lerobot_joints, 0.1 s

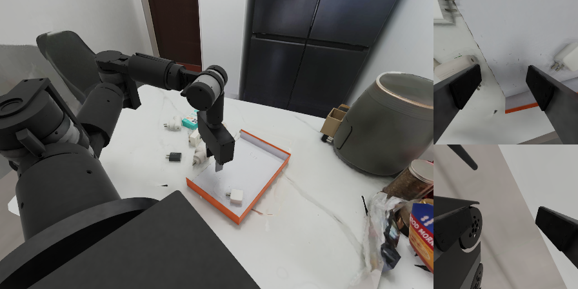R joints 92 -92 73 30 -10 -19 -157, 259 -404 -429, 23 3 -97, 6 -100 -2, 86. L joints -3 36 6 -115 -90 87 -48, 406 406 72, 0 2 -100, -23 -97 -2, 61. Torso joints 479. Base. Head 50 46. Camera 123 60 607, 45 53 -72, 76 -65 0
{"right_j1.pos": 91.9, "right_j2.pos": -91.5, "right_j3.pos": 72.6, "right_j4.pos": 30.1, "right_j5.pos": -9.5, "right_j6.pos": -19.4, "right_j7.pos": -157.3, "right_grip.pos": 100, "left_j1.pos": -3.4, "left_j2.pos": 36.1, "left_j3.pos": 5.8, "left_j4.pos": -115.4, "left_j5.pos": -90.1, "left_j6.pos": 87.2, "left_j7.pos": -47.9, "left_grip.pos": 70, "t1.pos": 478.9, "forward.pos": 0.0, "left.pos": 0.0, "turn_left.pos": 0.0, "pan.pos": 50.0, "tilt.pos": 45.9}

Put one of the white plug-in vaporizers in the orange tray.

{"right_j1.pos": 91.9, "right_j2.pos": -91.5, "right_j3.pos": 72.6, "right_j4.pos": 30.1, "right_j5.pos": -9.5, "right_j6.pos": -19.4, "right_j7.pos": -157.3, "right_grip.pos": 100, "left_j1.pos": -5.0, "left_j2.pos": 26.5, "left_j3.pos": 6.7, "left_j4.pos": -116.0, "left_j5.pos": -90.9, "left_j6.pos": 87.4, "left_j7.pos": -54.7, "left_grip.pos": 71, "t1.pos": 479.0, "forward.pos": 0.0, "left.pos": 0.0, "turn_left.pos": 0.0, "pan.pos": 50.0, "tilt.pos": 45.9}
